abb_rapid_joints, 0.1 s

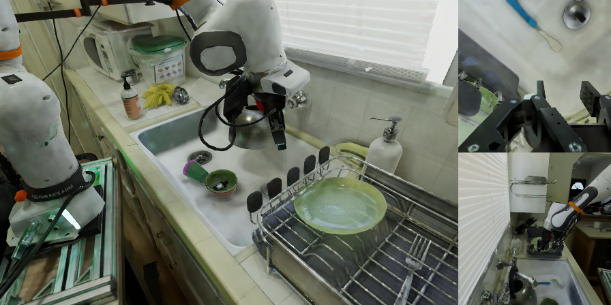R joints 33 6 -43 -138 21 157 -3, 548 -101 318, 27 3 -96, 41 90 14, 44. Camera 251 -583 682, 25 78 -58, 94 -34 -5
MoveAbsJ [33.2,6.0,-43.5,-138.1,20.6,156.8,-2.9], vmax, fine, tool0;
g_MoveTo 44.2;

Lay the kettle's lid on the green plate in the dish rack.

MoveAbsJ [25.5,14.1,-29.9,-138.6,39.3,164.9,-37.1], vmax, fine, tool0;
